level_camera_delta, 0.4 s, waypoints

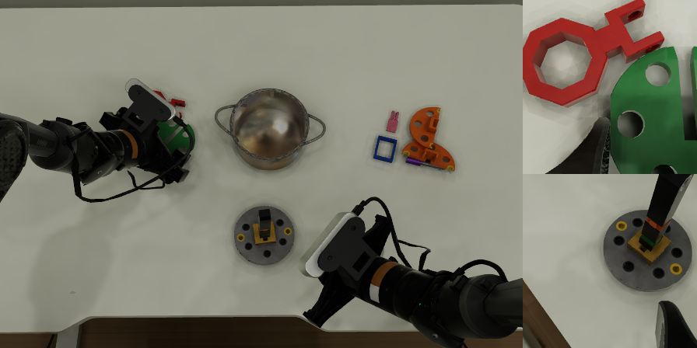R 77 769 184, -55 71 44, 62 -1 79, 26. L -162 871 397, 32 83 45, 79 3 -62, 82. Camera 885, 0 93 37, 100 0 0

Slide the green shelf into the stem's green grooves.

R500500500500501501499 L499483499500500499495
